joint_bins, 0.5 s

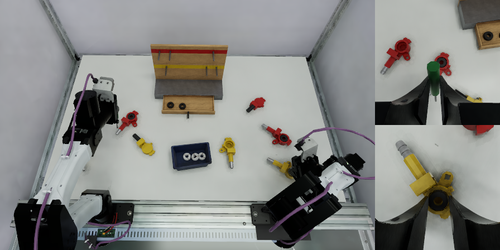R joints -57 60 26 -50 -44 -81, 155 -373 40, 63 32 -71, 44 -90 -1, 30. L joints -2 58 39 -9 6 3, 330 279 175, 88 -13 -47, -15 -99 -1, 15. Camera -174 16 938, 50 0 -87, 1 -100 0

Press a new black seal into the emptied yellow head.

125 128 126 129 126 125 113 128 128 128 128 128 128 0
